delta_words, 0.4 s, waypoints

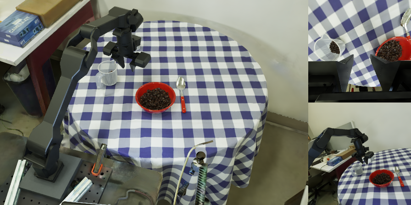R -110 774 884, 2 100 5, 89 1 -46, 42. Camera 903, 0 74 67, 100 1 0

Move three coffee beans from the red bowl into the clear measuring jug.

R right 110 down 30 near 69 tipnear 2 cw 11 tipleft 1 open 19
